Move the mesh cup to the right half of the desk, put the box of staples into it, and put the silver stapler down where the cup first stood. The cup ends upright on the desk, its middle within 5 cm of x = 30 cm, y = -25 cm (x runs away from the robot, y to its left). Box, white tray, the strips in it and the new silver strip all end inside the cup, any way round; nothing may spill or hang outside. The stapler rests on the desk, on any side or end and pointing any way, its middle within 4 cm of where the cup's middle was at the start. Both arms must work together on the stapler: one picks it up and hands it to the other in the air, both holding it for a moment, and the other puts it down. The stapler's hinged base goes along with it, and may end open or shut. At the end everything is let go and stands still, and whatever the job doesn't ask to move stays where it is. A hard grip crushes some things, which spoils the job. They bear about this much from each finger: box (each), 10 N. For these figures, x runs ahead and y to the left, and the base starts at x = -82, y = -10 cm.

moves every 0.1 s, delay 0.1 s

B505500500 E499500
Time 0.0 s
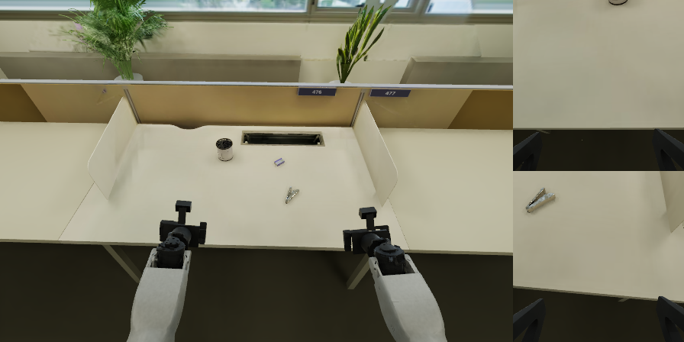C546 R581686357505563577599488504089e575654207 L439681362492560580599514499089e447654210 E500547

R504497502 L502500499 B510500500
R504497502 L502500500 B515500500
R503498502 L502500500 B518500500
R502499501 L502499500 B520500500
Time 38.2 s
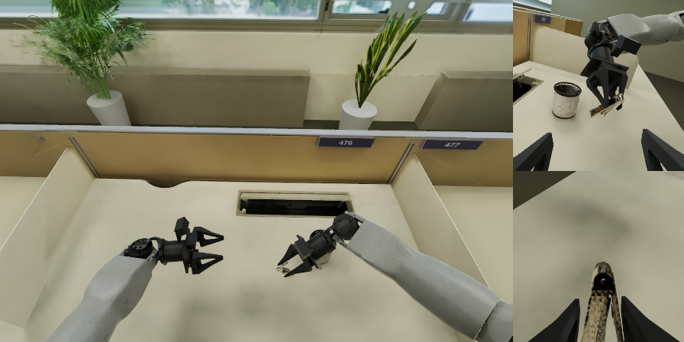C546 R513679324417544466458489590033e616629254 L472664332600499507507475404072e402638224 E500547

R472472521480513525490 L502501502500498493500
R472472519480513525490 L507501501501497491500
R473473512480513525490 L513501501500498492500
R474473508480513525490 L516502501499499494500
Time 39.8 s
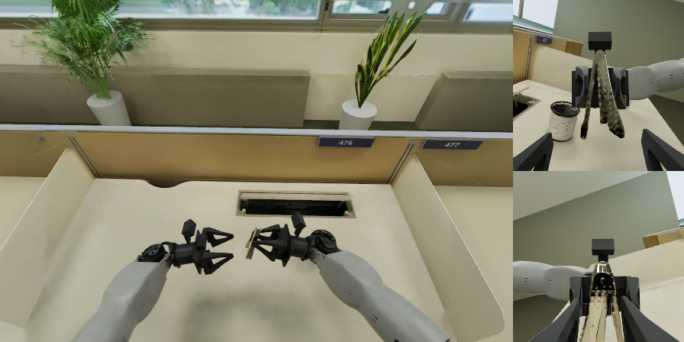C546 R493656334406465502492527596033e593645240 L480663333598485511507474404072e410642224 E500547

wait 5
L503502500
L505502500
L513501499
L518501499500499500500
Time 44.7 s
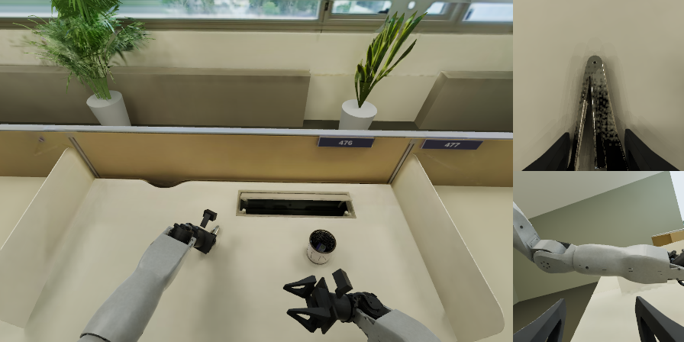C546 R512654295407464502492527596055e618640206 L451719368524587543588500452044e418641242 E500547

L500497501501500500526
L500492501501500500526
L498480498500500500523
L495470496500500500505
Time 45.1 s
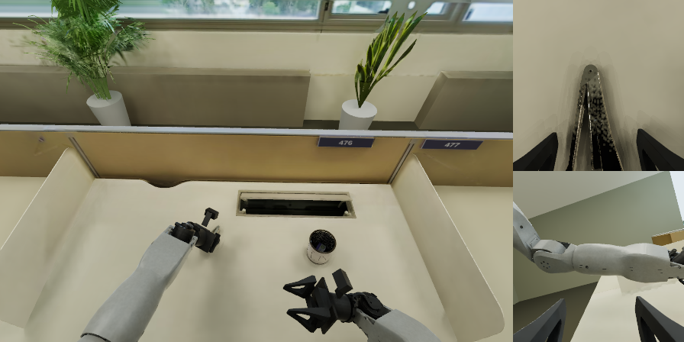C546 R512654295407464502492527596055e618640206 L454716368525586544587500451066e417641242 E500547

L491463492
L487460489e471491488
L490470489e474491491
L490480492
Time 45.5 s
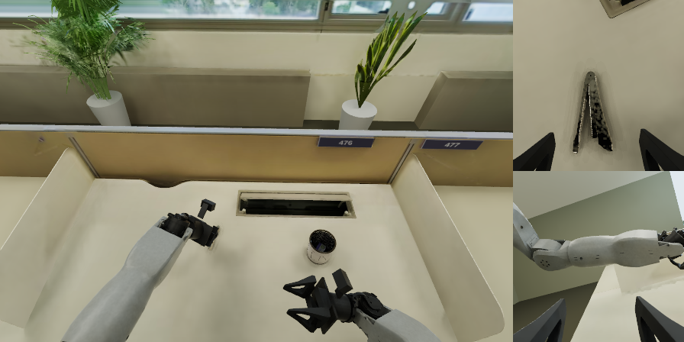C546 R512654295407464502492527596055e618640206 L453700366526586545587499451068e411639239 E500547

L492493495
L498502495
L500504497
L499503498
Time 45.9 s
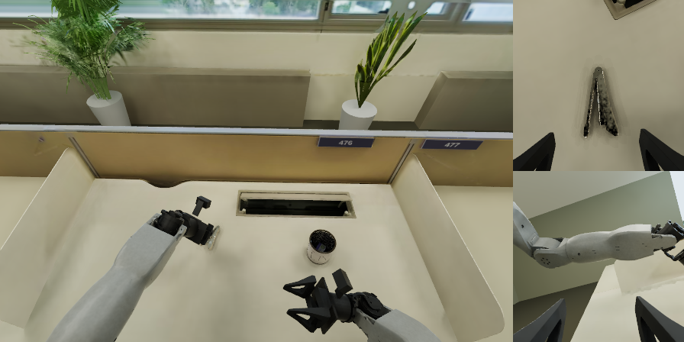C546 R512654295407464502492527596055e618640206 L450697365524586545587501451068e406637237 E500547

L499503499
L499503499
L500502499
L500502499
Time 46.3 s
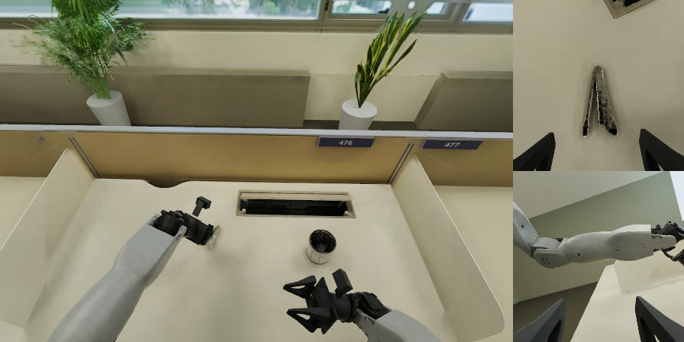C546 R512654295407464502492527596055e618640206 L450697365524586544587501451068e406637237 E500547

hold
hold
hold
hold
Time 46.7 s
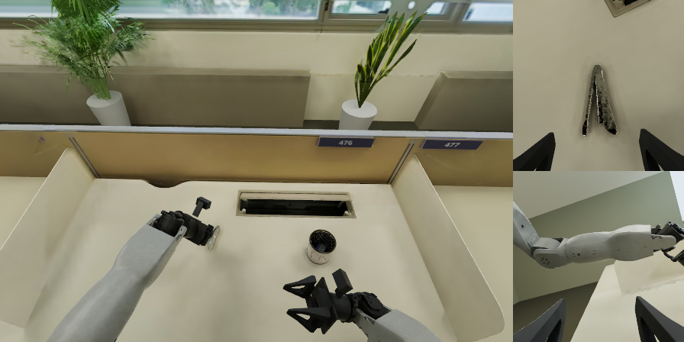C546 R512654295407464502492527596055e618640206 L450697364524586544587501451068e406637237 E500547

hold
hold
hold
hold
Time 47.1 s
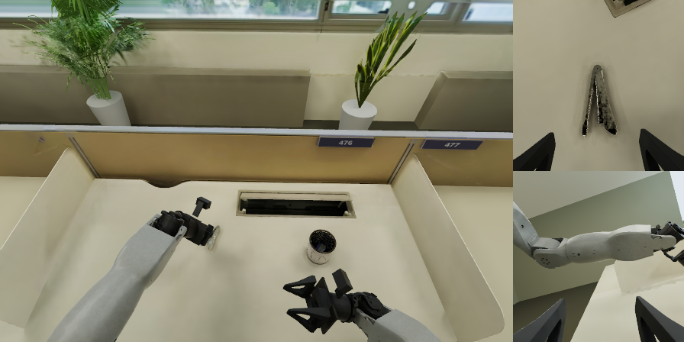C546 R512654295407464502492527596055e618640206 L450697364524586544587501451068e406637237 E500547

done
